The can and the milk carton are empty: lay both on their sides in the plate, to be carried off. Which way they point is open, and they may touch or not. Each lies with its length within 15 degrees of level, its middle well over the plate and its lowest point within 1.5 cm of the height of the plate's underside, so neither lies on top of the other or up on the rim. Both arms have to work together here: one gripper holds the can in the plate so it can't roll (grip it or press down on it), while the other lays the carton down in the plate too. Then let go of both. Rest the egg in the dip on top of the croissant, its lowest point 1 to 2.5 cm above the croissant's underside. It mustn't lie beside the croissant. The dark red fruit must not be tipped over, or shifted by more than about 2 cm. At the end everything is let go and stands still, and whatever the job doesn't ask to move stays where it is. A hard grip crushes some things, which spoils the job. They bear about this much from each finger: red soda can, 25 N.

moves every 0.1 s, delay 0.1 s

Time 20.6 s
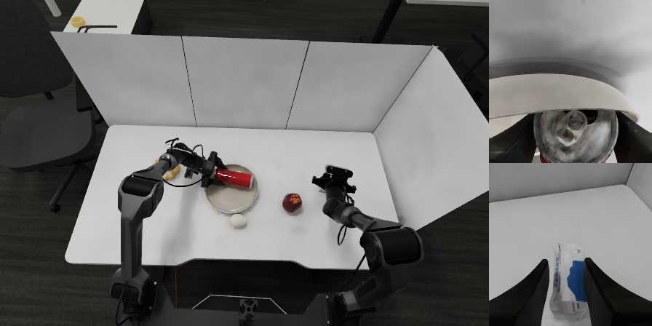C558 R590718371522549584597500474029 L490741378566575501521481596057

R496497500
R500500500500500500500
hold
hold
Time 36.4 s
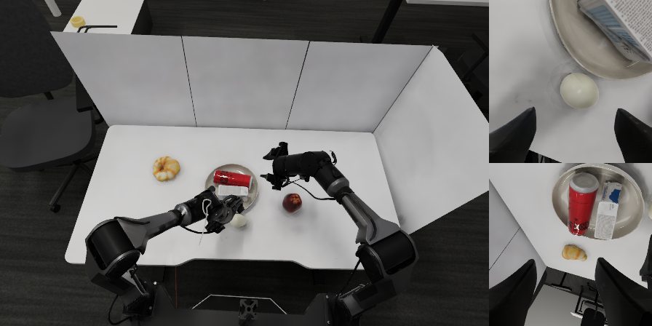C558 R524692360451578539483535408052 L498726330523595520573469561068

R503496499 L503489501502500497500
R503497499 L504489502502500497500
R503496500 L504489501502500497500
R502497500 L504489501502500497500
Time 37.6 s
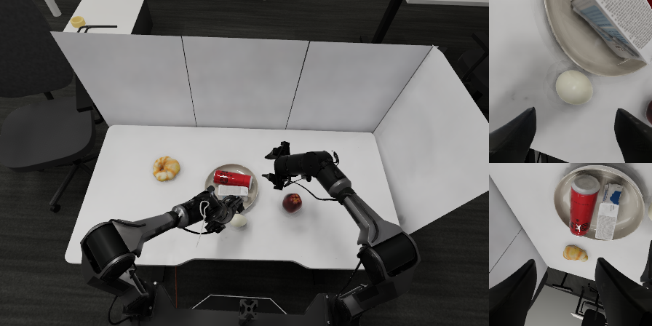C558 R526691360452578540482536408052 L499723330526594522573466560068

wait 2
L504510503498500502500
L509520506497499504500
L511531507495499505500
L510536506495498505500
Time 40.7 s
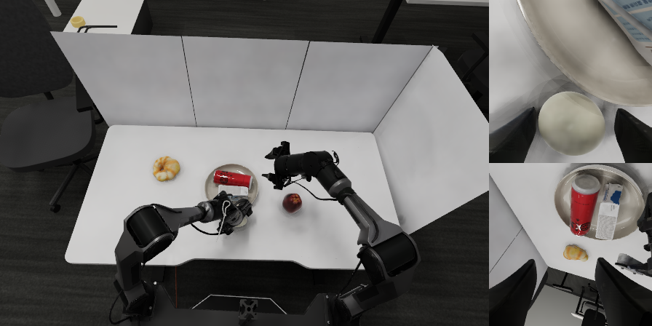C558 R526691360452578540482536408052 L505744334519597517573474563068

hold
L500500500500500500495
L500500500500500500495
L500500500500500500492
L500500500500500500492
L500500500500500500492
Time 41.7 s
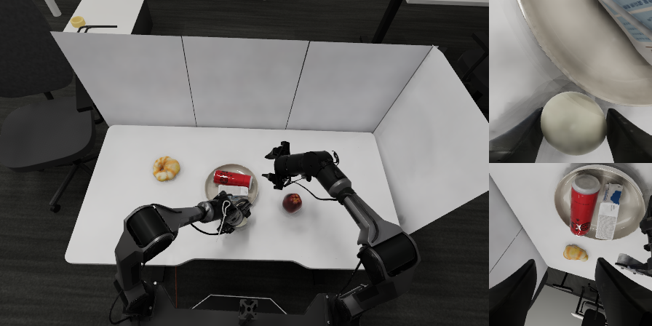C558 R526691360452578540482536408052 L505744334519597517573474563052

L500500500500500500495
L500494500500500500506
L500489500
L499479500
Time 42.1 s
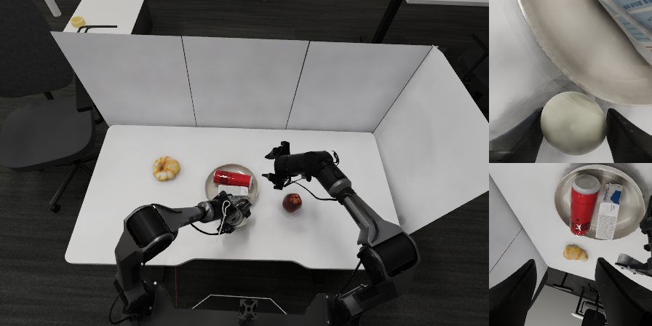C558 R526691360452578540482536408052 L505744334519597517573474563052

L500468501
L500459500
L499455499
L499467498
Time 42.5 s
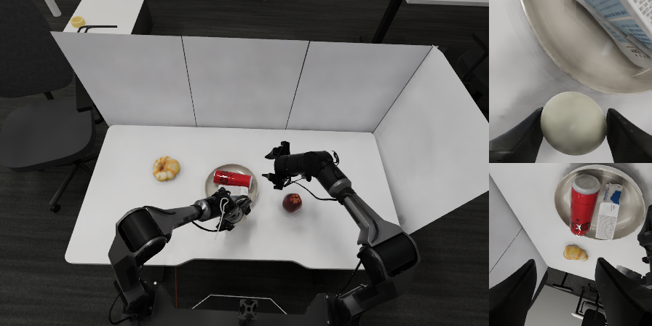C558 R526691360452578540482536408052 L504735334519597518573474563052

L500480498
L501490498
L502493499
L503493499
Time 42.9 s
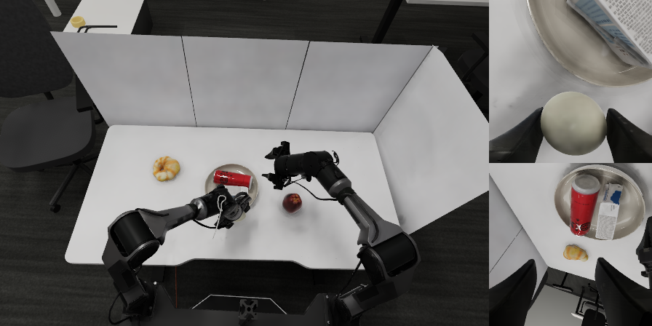C558 R526691360452578540482536408052 L504731334518597517573475563052

L503494499
L502496499
L501498499
hold
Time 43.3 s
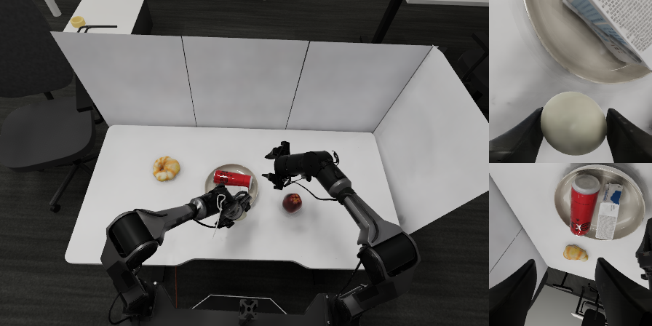C558 R526691360452578540482536408052 L504729334519597518573474563052

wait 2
L490494509501499499500
L478488518502498498500
L478490518502498498500
L472491519503497499500
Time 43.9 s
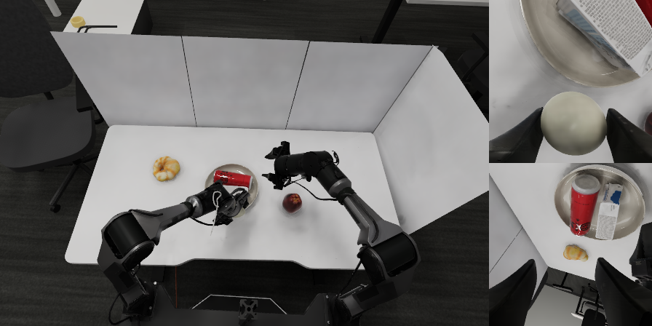C558 R526691360452578540482536408052 L501725338522595520572470563052

L468492518503497499500
L464491521503496499500
L462490523504496499500
L462490523505496499500
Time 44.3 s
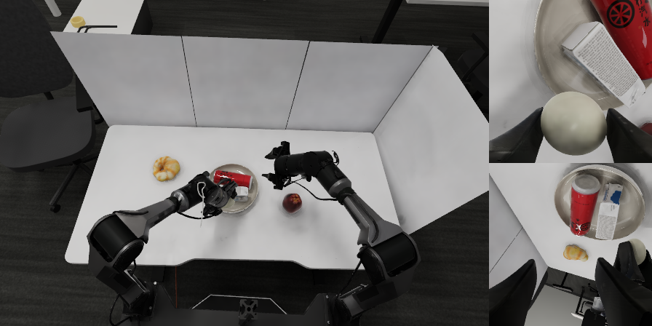C558 R526691360452578540482536408052 L492722344522595523569468564052

L463491521505497499500
L464492522505497499500
L463493523506496499500
L464493523506496500500
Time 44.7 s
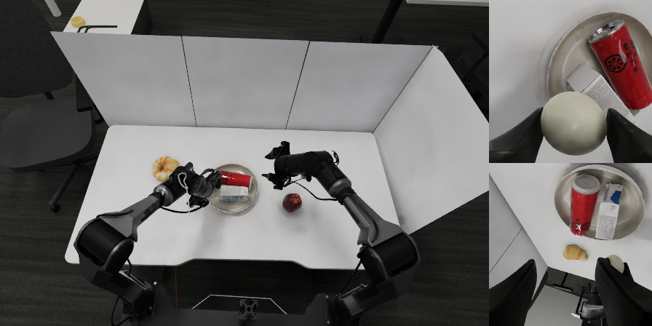C558 R526691360452578540482536408052 L480718351522593528567464565052

L464494523506496500500
L463495524506496501500
L463495524506496501500
L463496526506496501500
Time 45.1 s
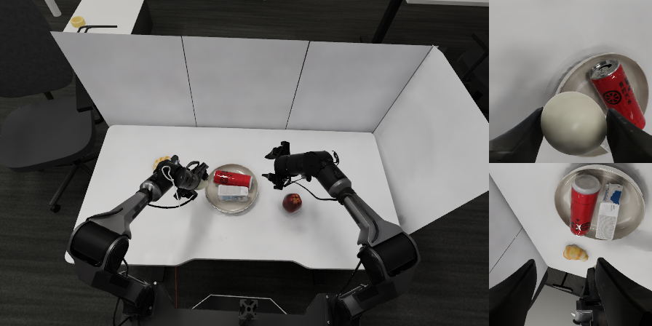C558 R526691360452578540482536408052 L469716358521592533564462566052

L462497528506496501500
L462498530506496501500
L462503530504496502500
L462508530503496502500
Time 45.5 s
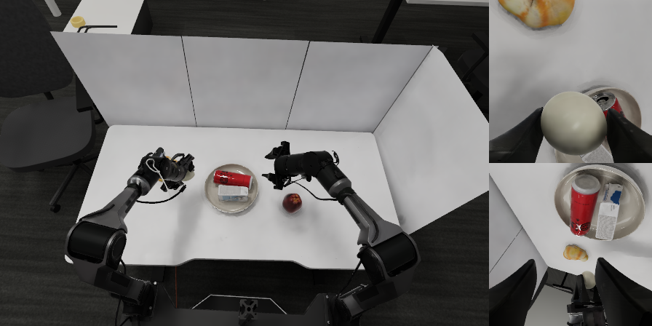C558 R526691360452578540482536408052 L457714366518590539562459567052

L462510530502496503500
L474508522502497502500
L474510521502497502500
L470513522502496502500
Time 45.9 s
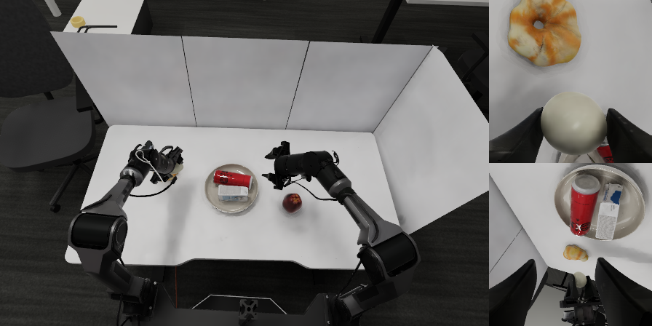C558 R526691360452578540482536408052 L447716374515590540561459568052

L463516526502496502500
L472512520502496502500
L472514518502497502500
L469518518502497502500
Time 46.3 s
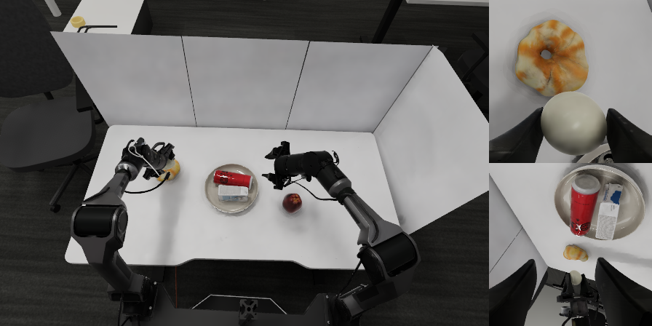C558 R526691360452578540482536408052 L438720380512590542559460570052

L463522520502497502500
L464528518502496502500
L470529514502496502500
L476528511502497502500
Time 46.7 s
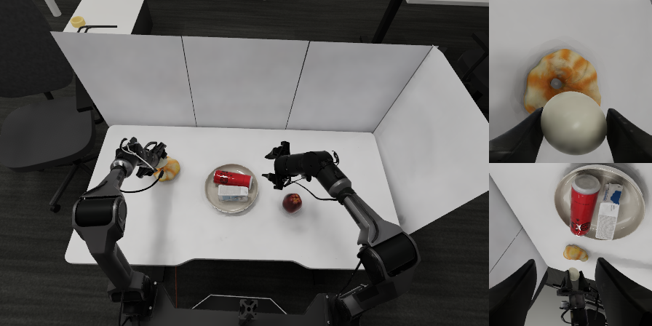C558 R526691360452578540482536408052 L428726385510590543558460571052

L484521508
L490521504
L493521502
L494522501
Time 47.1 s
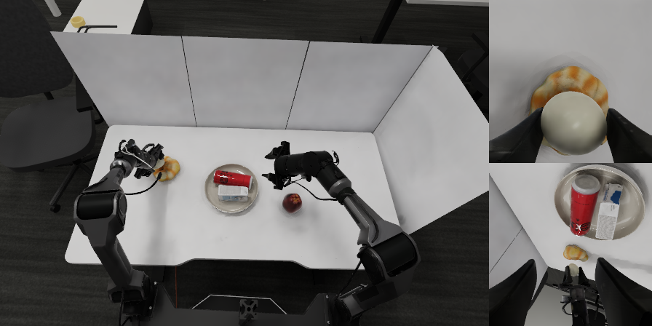C558 R526691360452578540482536408052 L425731387508589544558460571052

L494520500
L494516500
L494515500
L495515500
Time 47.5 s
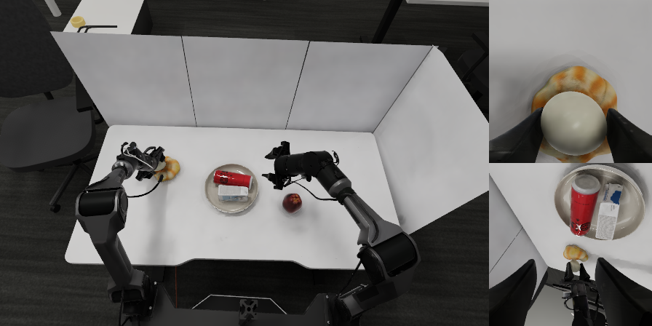C558 R526691360452578540482536408052 L425735387509589544558460570052

L495516500
L495517500
L494515499
L494513499
